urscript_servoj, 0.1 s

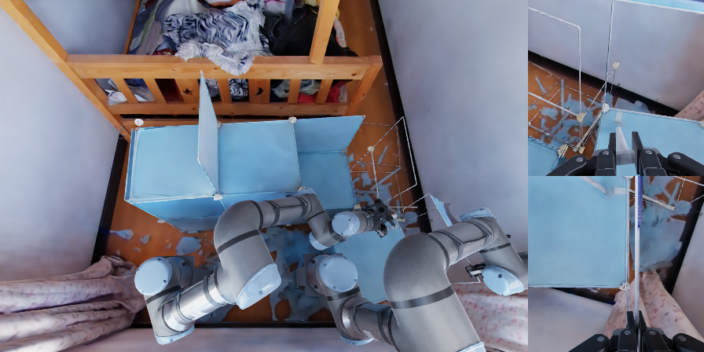R joints -164 -94 -114 -62 90 -89, 5 -798 771, 0 1 -100, 26 -96 -1, 5. L joints -155 -135 -88 0 82 -5, 199 -536 722, 18 -71 -68, -92 -37 15, 19. Camera -31 -54 1786, 37 -1 -93, -2 -100 0
servoj([-2.8568, -1.6480, -1.9869, -1.0907, 1.5688, -1.5584]) # right
rq_move(240) # right
servoj([-2.7125, -2.3548, -1.5431, 0.0020, 1.4369, -0.0792]) # left
rq_move(198) # left

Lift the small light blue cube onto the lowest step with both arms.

servoj([-2.8553, -1.6188, -1.9478, -1.1545, 1.5683, -1.5566]) # right
rq_move(255) # right
servoj([-2.7106, -2.3125, -1.5338, -0.0424, 1.4353, -0.0780]) # left
rq_move(255) # left
